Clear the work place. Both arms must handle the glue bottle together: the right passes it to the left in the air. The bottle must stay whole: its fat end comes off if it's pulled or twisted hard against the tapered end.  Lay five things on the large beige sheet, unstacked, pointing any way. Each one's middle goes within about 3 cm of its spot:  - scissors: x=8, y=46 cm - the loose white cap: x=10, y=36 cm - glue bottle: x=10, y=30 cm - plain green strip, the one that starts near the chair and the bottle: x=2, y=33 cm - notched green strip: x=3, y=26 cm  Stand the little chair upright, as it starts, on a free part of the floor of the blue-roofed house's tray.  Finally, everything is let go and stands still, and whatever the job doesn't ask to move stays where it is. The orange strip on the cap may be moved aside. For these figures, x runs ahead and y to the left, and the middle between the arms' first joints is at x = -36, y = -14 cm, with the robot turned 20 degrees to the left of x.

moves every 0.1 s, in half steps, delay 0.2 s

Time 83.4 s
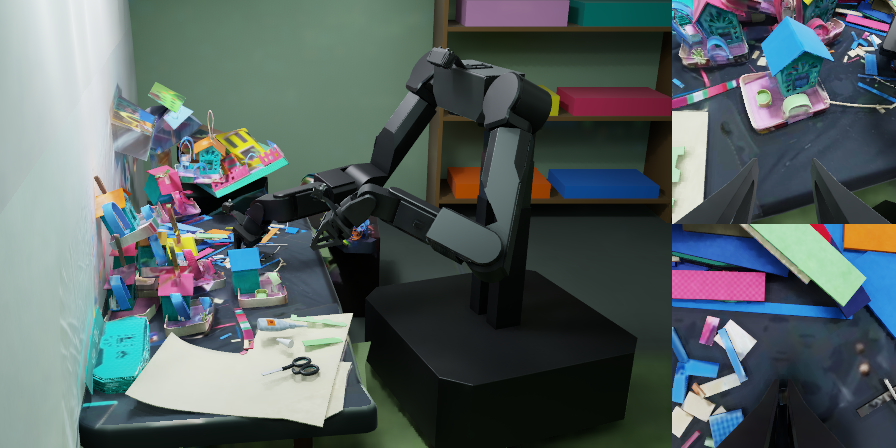C521 R429708740453585524546500589006e511661767 L484675674426567508510500599040e577658624

R502502507500498500495
R502502507
R502502505
R504502506
R502502505
R504504506
R504504508
R504504508
R504504506
R504492506
R504480508
R504474499
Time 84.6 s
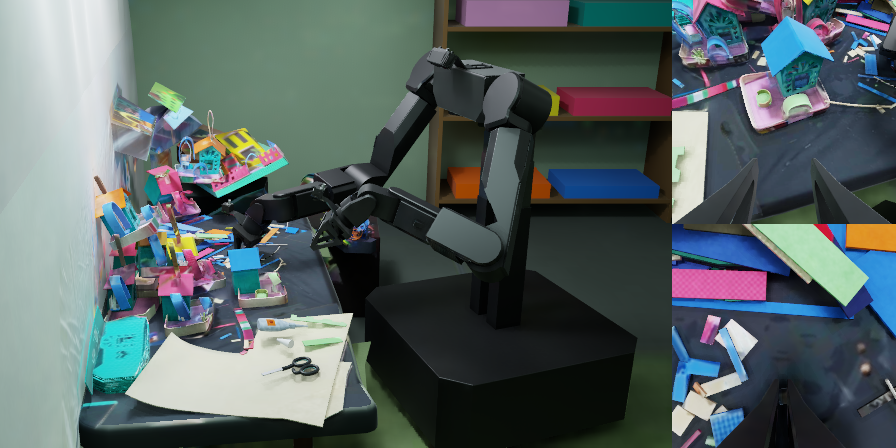C521 R429708739454586523545501589006e511661767 L484675674426567508510500599040e577658624

R501470496504500506495
R498480493504500508495
R498490489502498507495
R500500489
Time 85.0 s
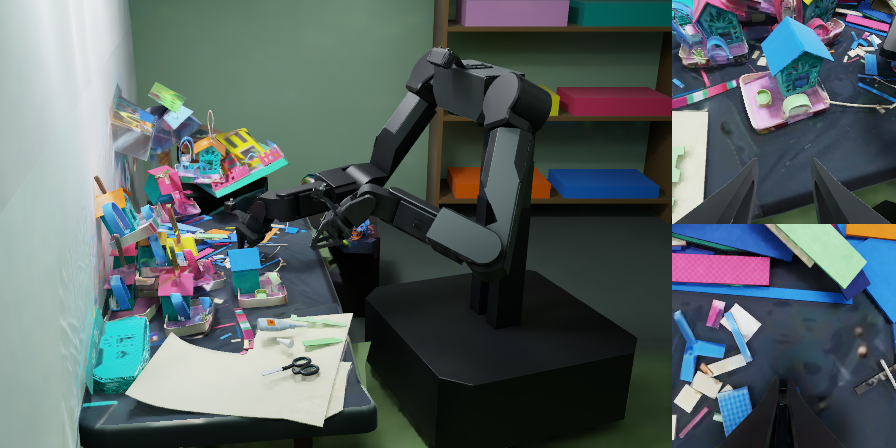C521 R432706738455586524545499589006e511661767 L484675674426567508510500599040e577658624

R501506490
R502508494
R504512501
R504508501
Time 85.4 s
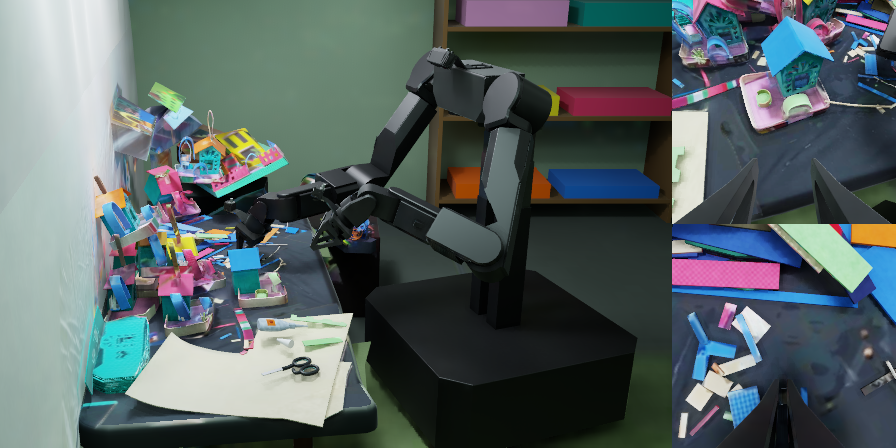C521 R431705736452585524545500590006e512662766 L484675674426567508510500599040e577658624

R504504499
hold
hold
hold
